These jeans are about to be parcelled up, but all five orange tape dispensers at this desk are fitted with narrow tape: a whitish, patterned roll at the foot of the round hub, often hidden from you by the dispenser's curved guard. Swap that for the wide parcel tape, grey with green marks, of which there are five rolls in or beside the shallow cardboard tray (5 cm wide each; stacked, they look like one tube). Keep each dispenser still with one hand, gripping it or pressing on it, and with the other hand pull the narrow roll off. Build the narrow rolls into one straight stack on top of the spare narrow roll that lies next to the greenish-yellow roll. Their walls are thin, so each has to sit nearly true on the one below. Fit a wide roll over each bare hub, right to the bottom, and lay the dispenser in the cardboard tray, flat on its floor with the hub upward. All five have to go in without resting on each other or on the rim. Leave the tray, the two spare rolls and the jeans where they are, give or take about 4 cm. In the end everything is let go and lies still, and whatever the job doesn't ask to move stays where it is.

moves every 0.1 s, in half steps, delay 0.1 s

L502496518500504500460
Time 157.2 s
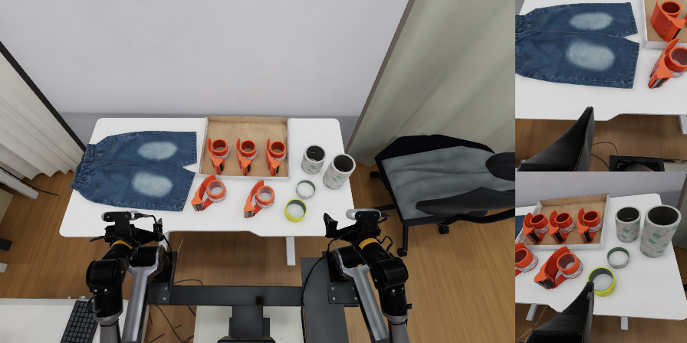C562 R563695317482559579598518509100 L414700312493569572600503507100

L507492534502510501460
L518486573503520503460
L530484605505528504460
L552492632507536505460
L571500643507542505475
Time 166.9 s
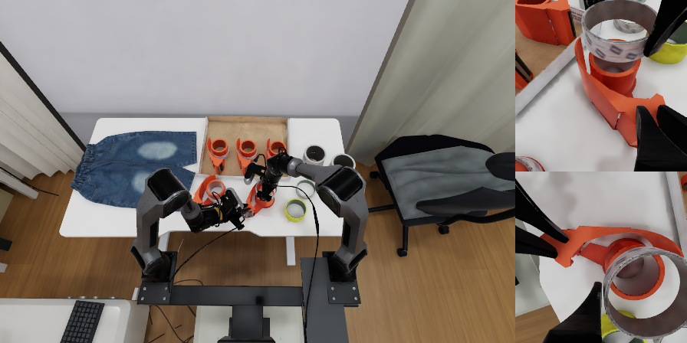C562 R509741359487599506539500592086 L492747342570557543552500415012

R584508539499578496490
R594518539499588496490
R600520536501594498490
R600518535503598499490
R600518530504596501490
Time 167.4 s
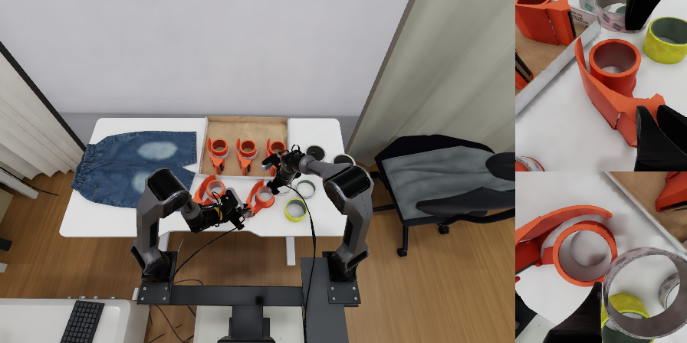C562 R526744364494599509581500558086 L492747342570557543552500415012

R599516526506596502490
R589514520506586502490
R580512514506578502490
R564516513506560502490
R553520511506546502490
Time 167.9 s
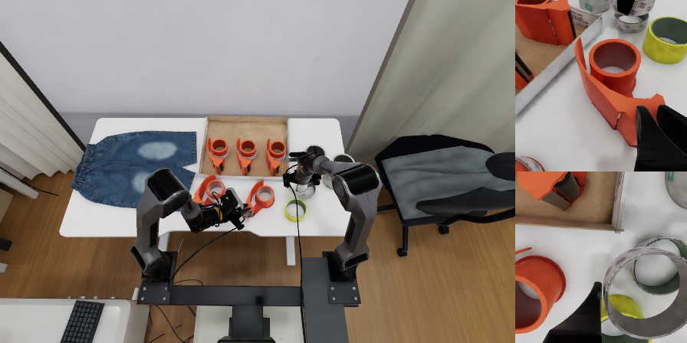C562 R543749367501599512600499501086 L492747342570557543552500415012

R536522511504528499490
R526524510503516499490
R519520507501508498490
R518516504501506498490
R514510503
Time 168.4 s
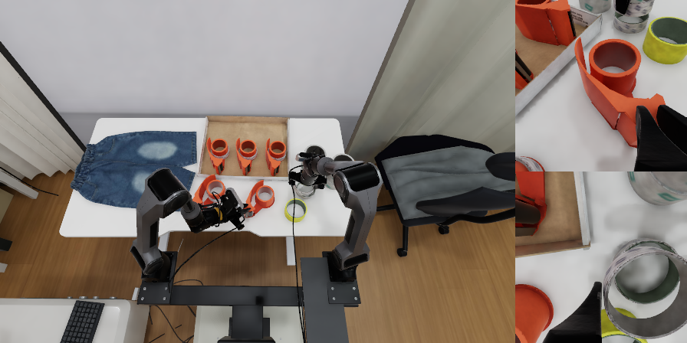C562 R549752369502599514599500485086 L492747342570557543552500415012

R512506502
R509504503
R508504503
R508504503
R508502503
R506502502
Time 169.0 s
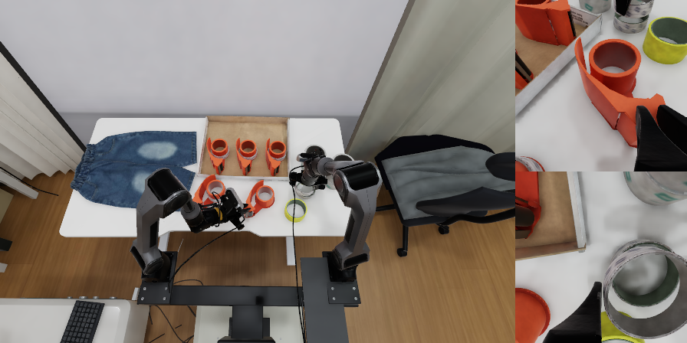C562 R550753369503599514599500484086 L492747342570557543552500415012

R504500501
hold
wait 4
R504506501
R506512502
R506512502
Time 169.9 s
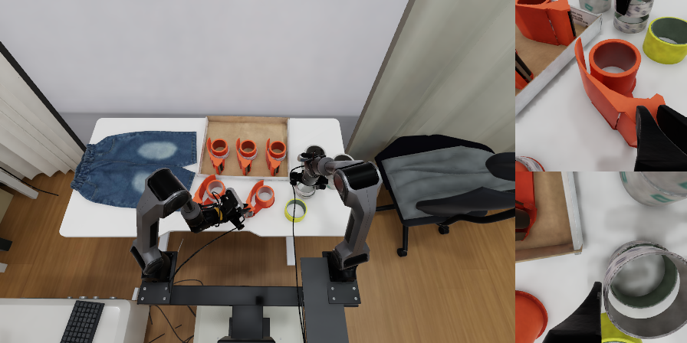C562 R551754369503599514599499483086 L492747342570557543552500415012

R506514500
R506516500
R505514498
R503512497
R501508496
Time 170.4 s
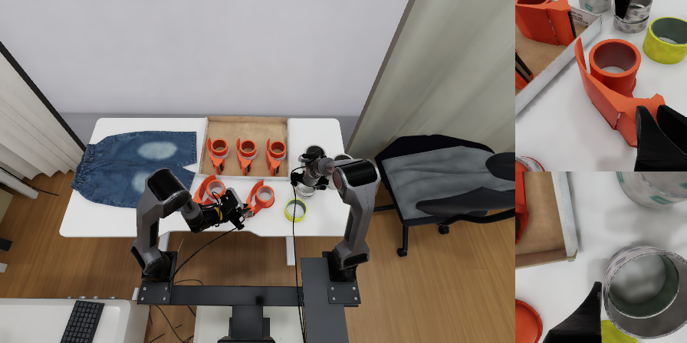C562 R552756370503599514598500483086 L492747342570557543552500415012

R501506498
R501506498
R501504496
hold
hold
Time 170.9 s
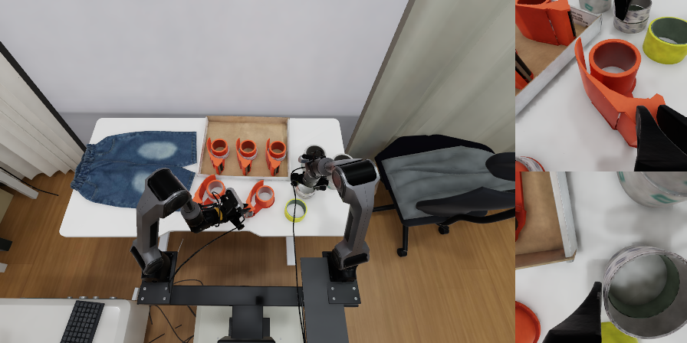C562 R552757370503599514599499483086 L492747342570557543552500415012

hold
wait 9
R499500502500500500515
R499500502500500500515
R500500500500500500512
hold
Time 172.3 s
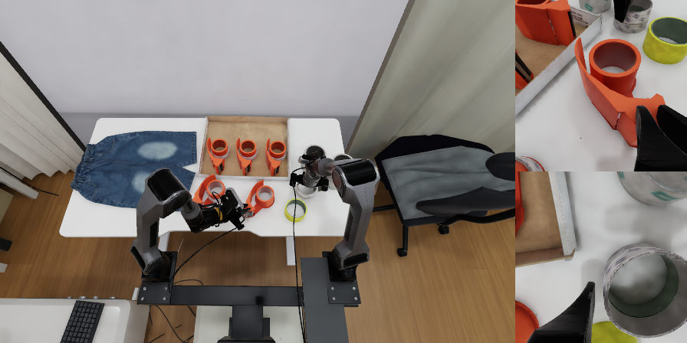C562 R552758369503599514599499483099 L492747342570557543552500415012

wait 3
R500498500
R500496500
R500486500
R500478500
R500458500
R501442498
R510432484
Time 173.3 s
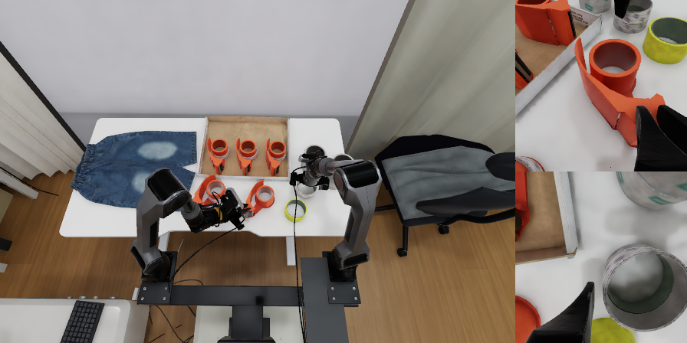C562 R552754370503599515599499485100 L492747342570557543552500415012

R517430470497506501500
R537420441499510502500
R551416412497514501500
R567400416502522501500
R574388431508528503500
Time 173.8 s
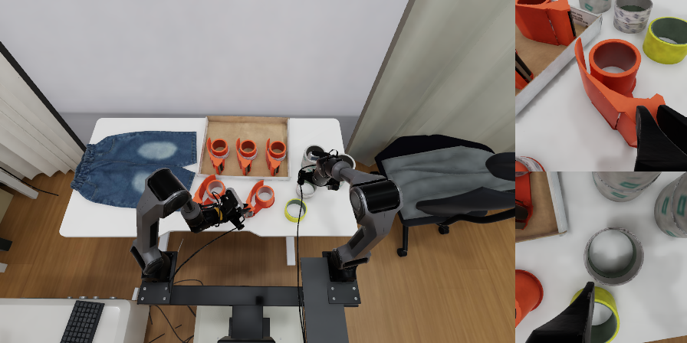C562 R559738362504599517598500480100 L492747342570557543552500415012

R579398482501534503500
R580418521495536502500
R576448571488532504500
R572468605486528503500
R559490607486520503500
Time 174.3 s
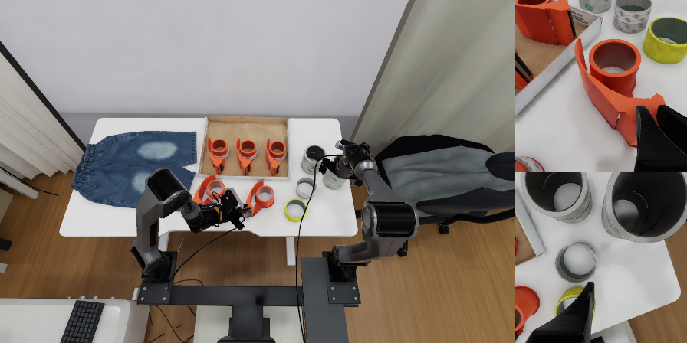C562 R574721362507598516591500459100 L492747342570557543552500415012

R549498594490516505500
R532502565494510504500
R520500545497506503500
R506498524
R498496510
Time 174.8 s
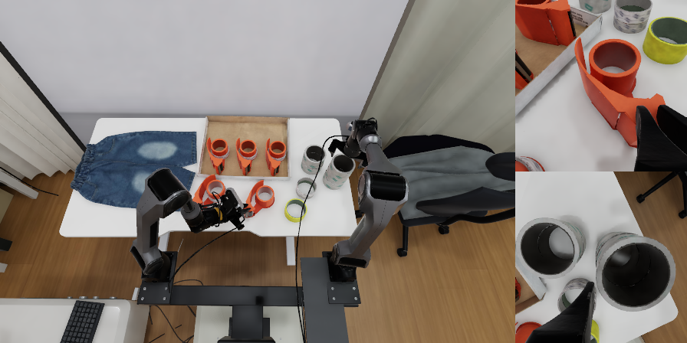C562 R584721381507599511587499450100 L492747342570557543552500415012

R495496502
R496496501
R496496501
R496496501
R496496501
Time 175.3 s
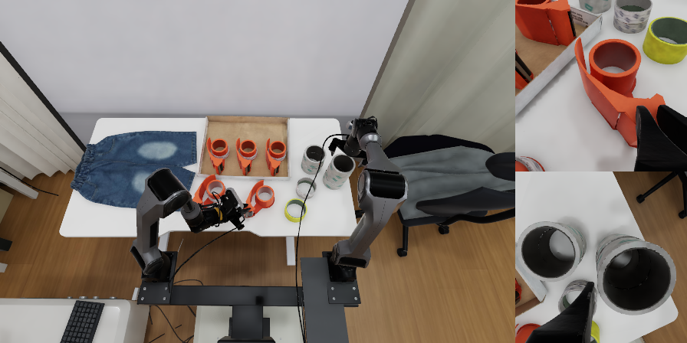C562 R585721382507599510587499450100 L492747342570557543552500415012

hold
hold
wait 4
R501514498
R499528497
R499534497
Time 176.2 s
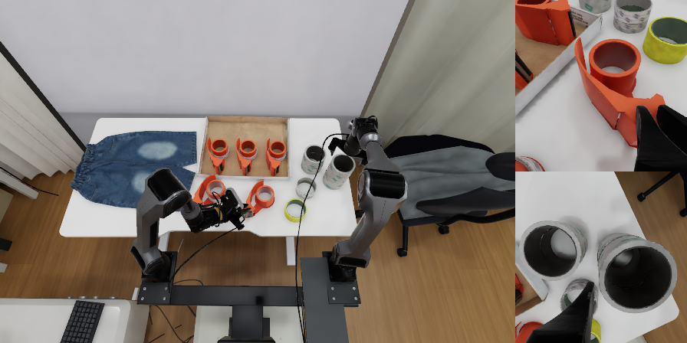C562 R584721382507599510586499450100 L492747342570557543552500415012

R499536497
R500530500
R499526502
R499528502
R497530501
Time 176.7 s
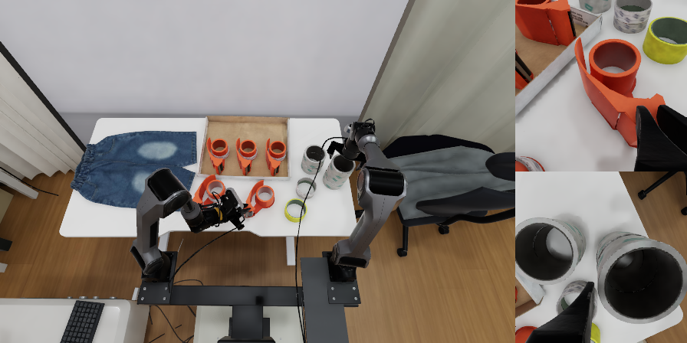C562 R584726381506599509587499450100 L492747342570557543552500415012

R498528499
R498520499
R498518499
R498520499
R498524499
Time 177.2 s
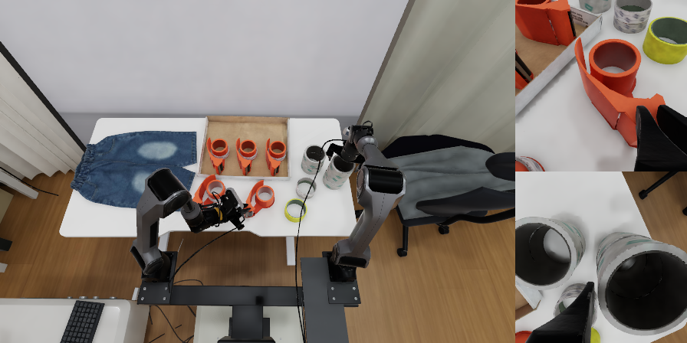C562 R584730381506599509587499450100 L492747342570557543552500415012

R498522499
R498516499
R498510499
R498508499
R498508499
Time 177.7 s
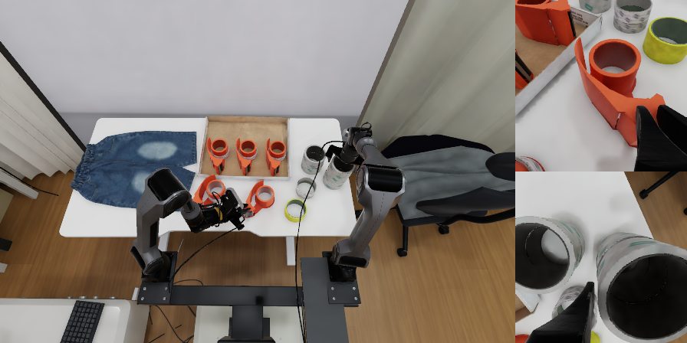C562 R584733381506599509587499450100 L492747342570557543552500415012

R498506499
hold
hold
hold
hold
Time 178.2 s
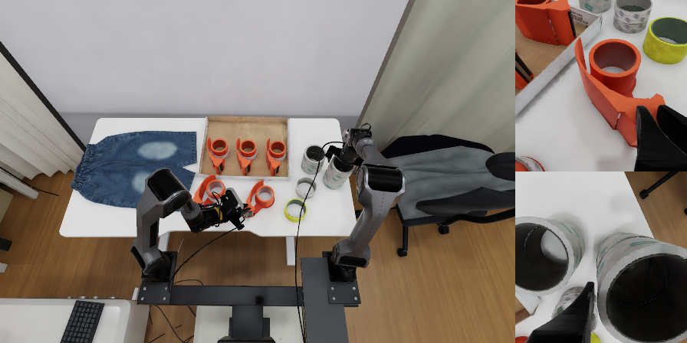C562 R584733381506599509586499449100 L492747342570557543552500415012

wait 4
R502500501500500500471
R502500501500500500471
R500500500500500500479
R500500500500500500479
R500500500500500500479
R500482500
R500466500
R482454504502490501490
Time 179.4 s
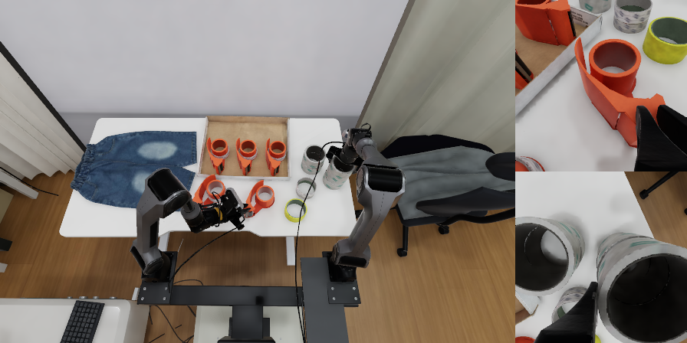C562 R584733381506599509586499449093 L492747342570557543552500415012

R464444512506478500490
R423446523515454501490
R390454528520434503490
R361466519522420504490
R347474512524412504490
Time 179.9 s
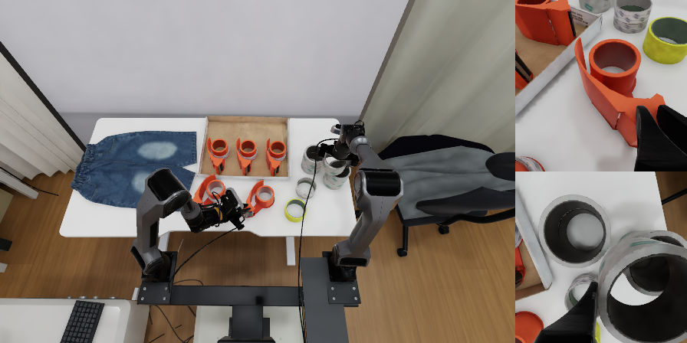C562 R575728383504599513594501467093 L492747342570557543552500415012

R343484494525410503490
R342488483525408503490
R347494465525408503490
R349498453525408503490
R358508435523408500490
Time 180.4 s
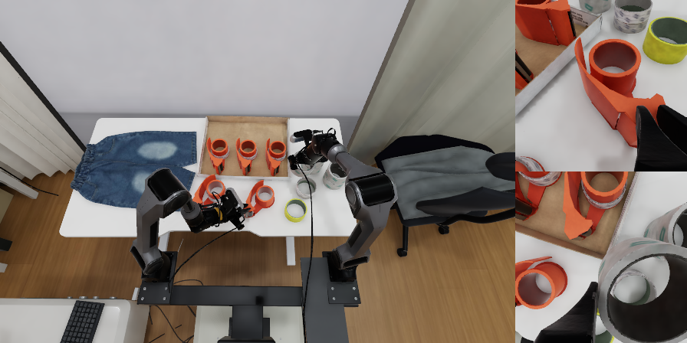C562 R541728379488596524593503536093 L492747342570557543552500415012

R364514423522410499490
R388518423518420498490
R408518426515428499490
R433520444513448500490
R449522460510464502490
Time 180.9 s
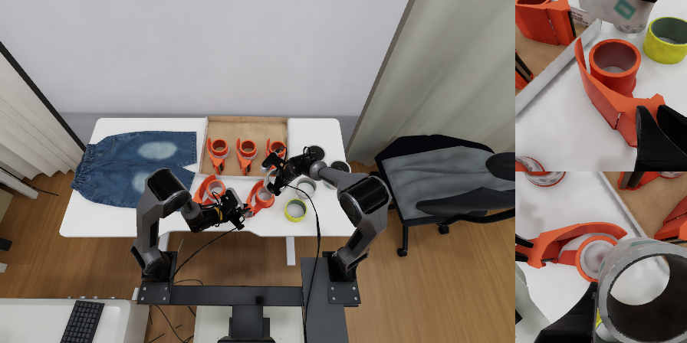C562 R518734362476595521558497582093 L492747342570557543552500415012

R465518479508480503490
R476516491505488504490
R484512496503494503490
R485506499503496503490
R489500500
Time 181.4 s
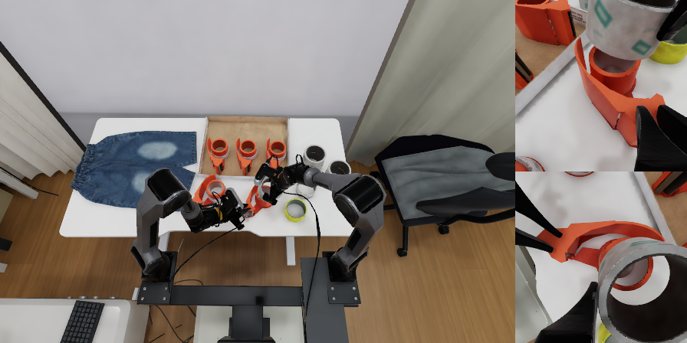C562 R513739357473594520546495588093 L492747342570557543552500415012

R491496501
R492496504
R492494504
R492494504
R494494504
R495494502
R497494503
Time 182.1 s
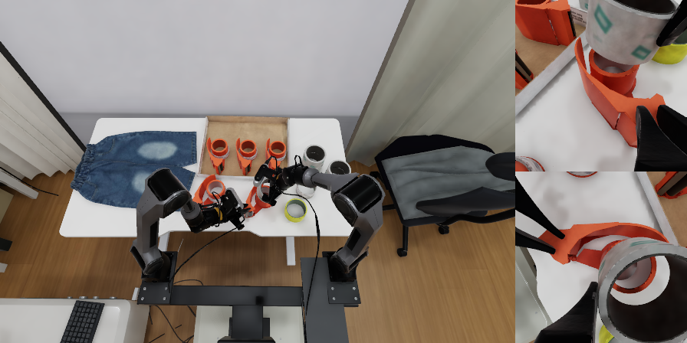C562 R513739357472594520546495589093 L492747342570557543552500415012

R497496503
R499496502
R499496502
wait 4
R496502499
R493506495
R495512496
R498520495
R501528496
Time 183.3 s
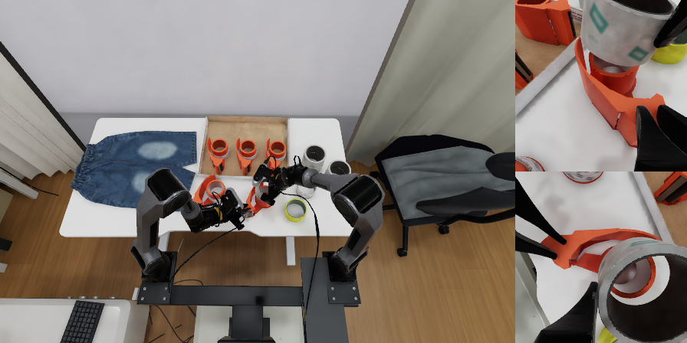C562 R511739357471593522545493589093 L492747342570557543552500415012

R502532494
R502532494
R499530496
R499526497
R499524497
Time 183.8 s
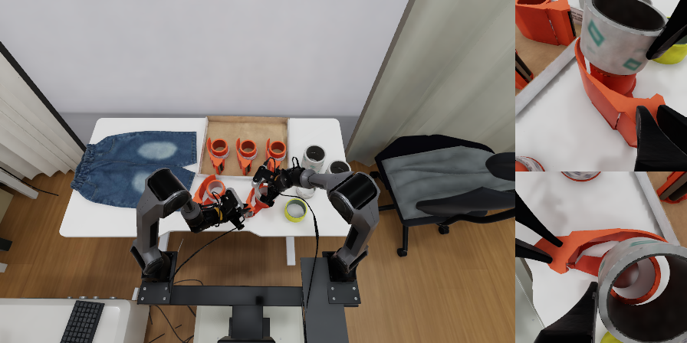C562 R510742358471593522546494589093 L492747342570557543552500415012

R499524497493500491490
R496526499487500484490
R496530501479502477490
R496532499474502471490
R500530494479502477490
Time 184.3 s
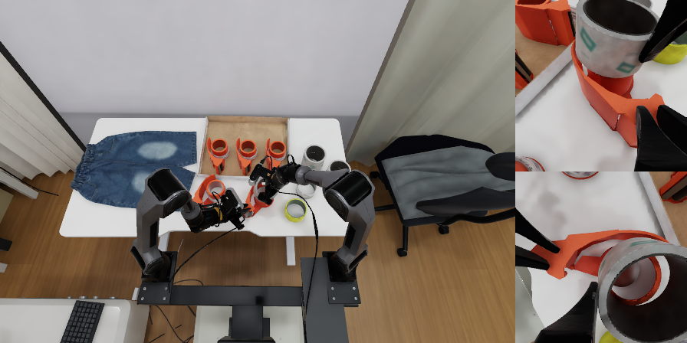C562 R509743359474595519545494589093 L492747342570557543552500415012

R505528491487500484490
R508526490493500491490
R509524488494500493490
R509524488494500493490
R507524488494500493490
R506524489494500493490
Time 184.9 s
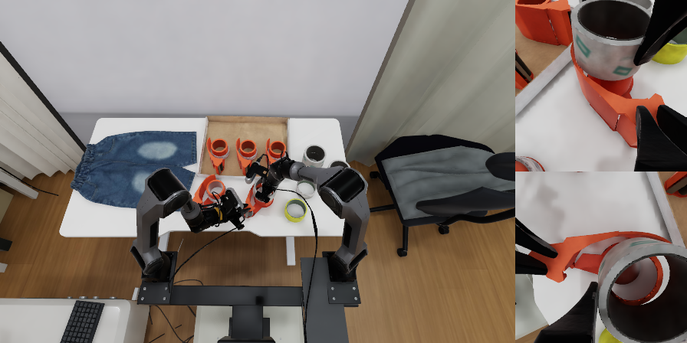C562 R508743360481597513546497589093 L492747342570557543552500415012

R508522490494500493490
R509520488493500495490
R509520488493500495490
R510520489493500495490
R510520489494500493490
R510520489494500493490
R510520489493500495490
R510518489493500495490
R510518489493500495490
R510518489495500496490
R510508489495500496490
R510496489494500493490
R511482487494500493490
R510468489495500496490
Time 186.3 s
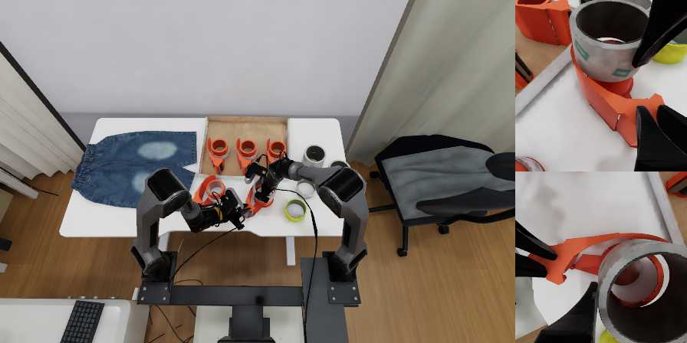C562 R508744360483598512545497589093 L492747342570557543552500415012

R507460492
R502454501
R498460506
R500472506
R497472497506498507490
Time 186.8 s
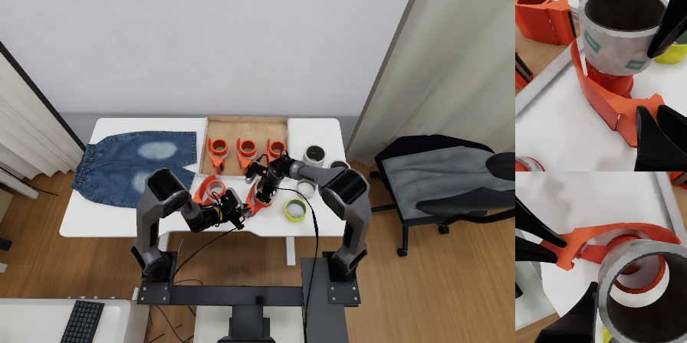C562 R509741357485598509545499589093 L492747342570557543552500415012

R495466490510496514490
R494462481516494521490
R493462478522492527490
R498480489518496521490
R503496503513500516490
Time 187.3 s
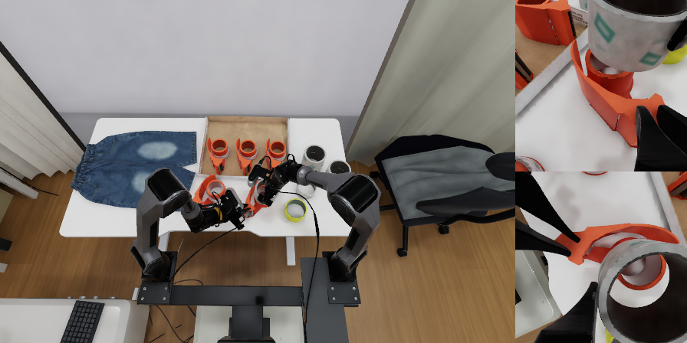C562 R509737354476596515543497590093 L492747342570557543552500415012

R505502510509504510490
R506502513507504505490
R508500514505504504490
R509500512
R509500510
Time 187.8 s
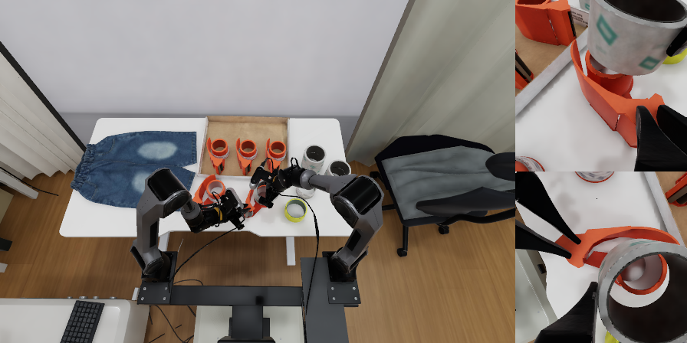C562 R509738354472594519543495590093 L492747342570557543552500415012

R506498507
R504494506
R504494506
R504494506
R504494506
R504494506
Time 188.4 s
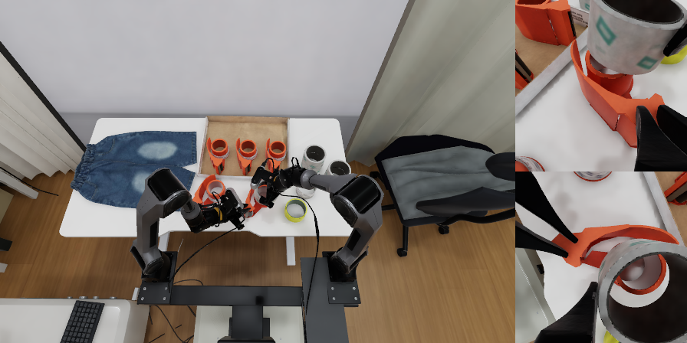C562 R510739355471594519543495590093 L492747342570557543552500415012

R503494503
R501494503
R499494502
R499496502
hold
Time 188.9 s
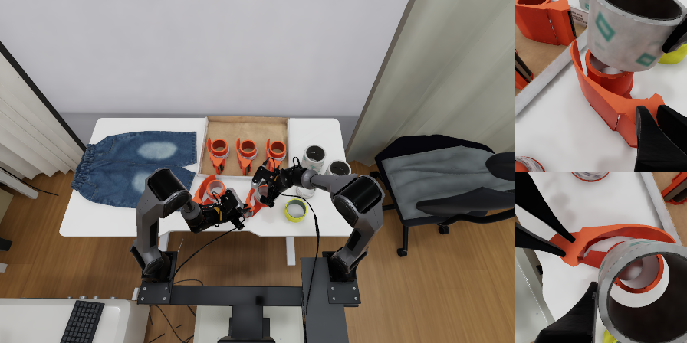C562 R510739355471594520544495590093 L492747342570557543552500415012

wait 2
R499502504501502503490
R499504508505502504490
R498506510504500506490
R499506508505500504490
R500514506
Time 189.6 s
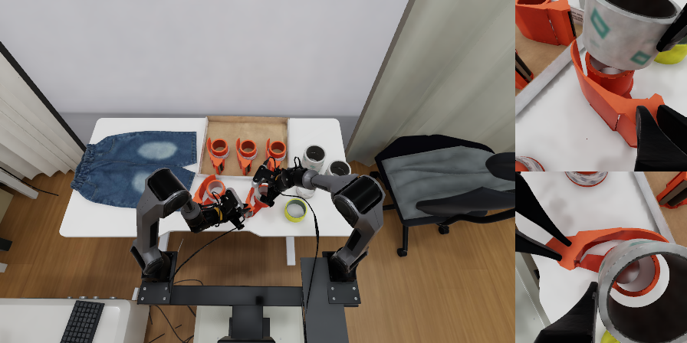C562 R510738357469592522544494589093 L492747342570557543552500415012

R499522502
R500528500
R501530498
R498528499
R497526501
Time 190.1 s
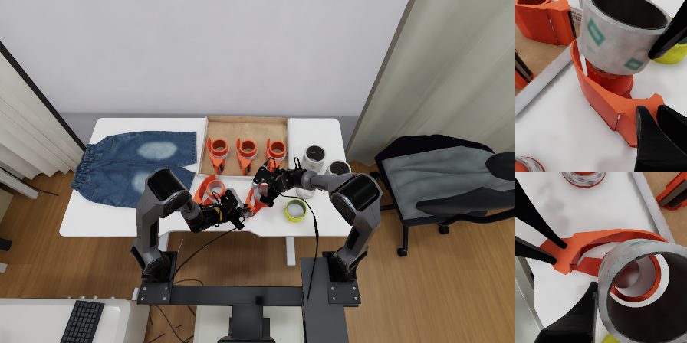C562 R510741357468592524545493589093 L492747342570557543552500415012

R497524501
R496520501
R495518502492500493490
R492516504488500487490
R492516505482500479490
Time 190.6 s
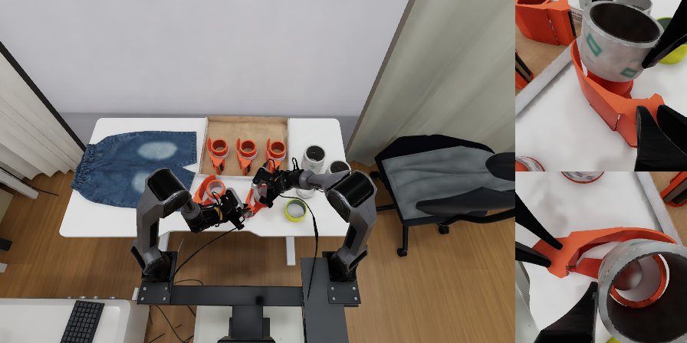C562 R509745358469592523545493589093 L492747342570557543552500415012

R492514505478498473490
R497512503484498479490
R500508500490500488490
R501506498496498494490
R501506498
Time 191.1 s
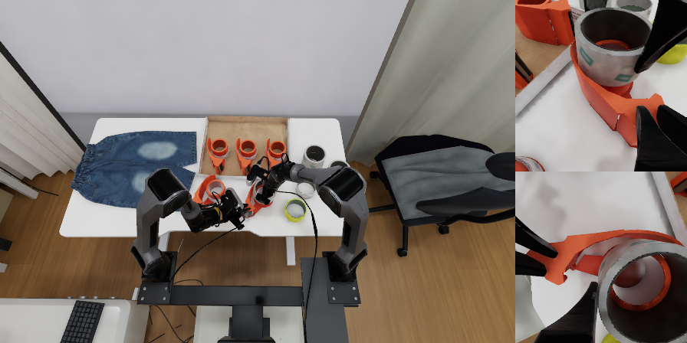C562 R508746359479597514545497589093 L492747342570557543552500415012

R501506498
R501506498
R501506498
R501504498
hold
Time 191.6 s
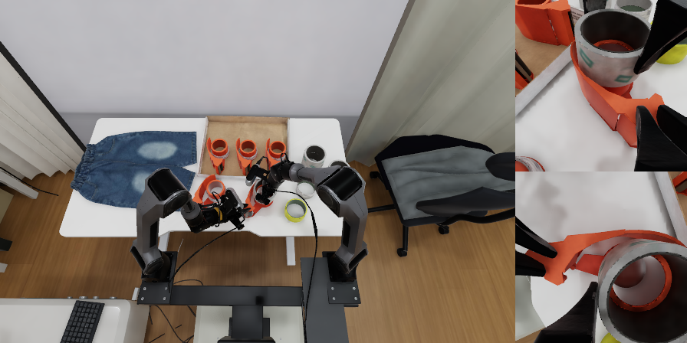C562 R508746359480597513544497590093 L492747342570557543552500415012

hold
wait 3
R500506500496500494490
R497512501491500488490
R497526503491502488490
R497534503495502492490
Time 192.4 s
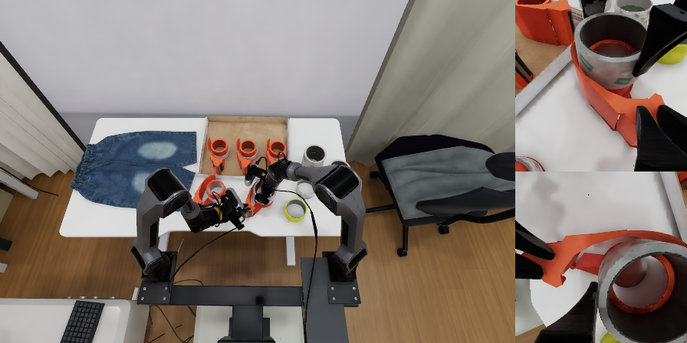C562 R508748359484598510544498590093 L492747342570557543552500415012

R497544501
R497548503
R494540504
R494532504
R495516502
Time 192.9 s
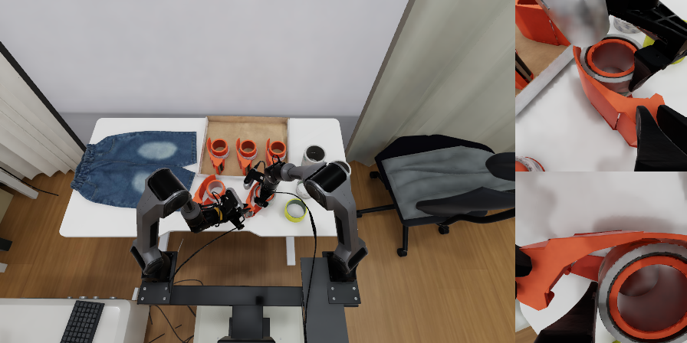C562 R508757359488599507544499590093 L492747342570557543552500415012

R495508502
R495504502
R495504502
R496504501
R496502501
R497502501501500503514
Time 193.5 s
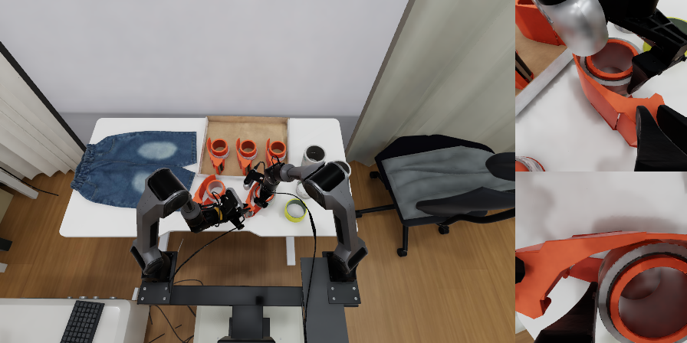C562 R508758359488599507544499590093 L492747342570557543552500415012

R497502501501500503508
R500502500501500503507
R503502497
R504502495
R501500496
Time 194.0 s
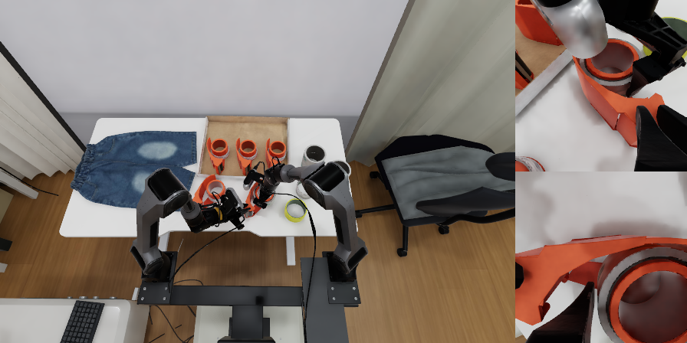C562 R507758360486599509544498590100 L492747342570557543552500415012

R501498496
R503496499
R503478497
R503462497
R501440498 L499482497
R500426500 L499460497
R504428523514504503500 L499450497
R509434546528508506500 L504438501
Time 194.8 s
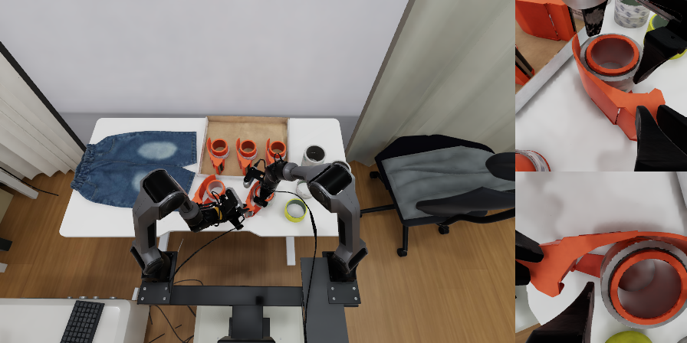C562 R508751359486599508544499590100 L490747341567562541552501415012

R509442569548512515460 L513442505506500489500
R509446580559514526460 L524442511511500483500
R493454559556506540460 L534440519513500477500
R476460532548498549475 L537436522515500476500
R470472502532492546488 L539436523515500476500
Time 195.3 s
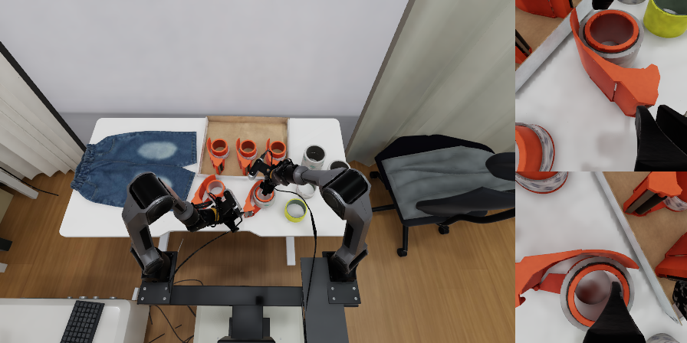C562 R509742369474589537551480584049 L486748338561570537552500414012

R468484476513488539500 L539436523516500474500
R460494445498482542500 L535446521513500477500
R463504427487478540500 L528458517511500483500
R466508417482480536500 L519472511509500488500
R477506436484486526500 L511484506505500493500
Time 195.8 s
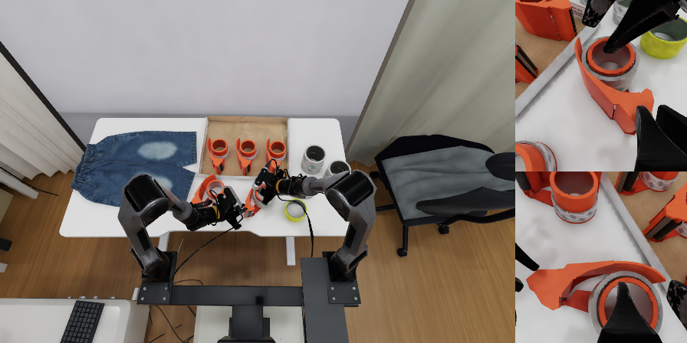C562 R504742360448577538547489588042 L490741340567562541552500414012

R483504453487490519500 L505494504
R490502475491494512500
R493500489495498507500
R495500496
hold
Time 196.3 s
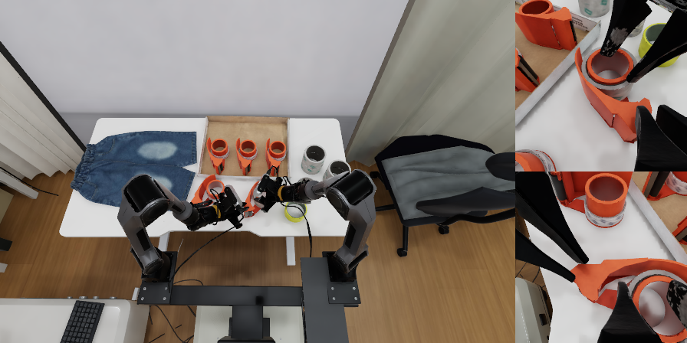C562 R501743353440574530543499590042 L491740340569560541552500414012

hold
hold
hold
hold
hold
hold
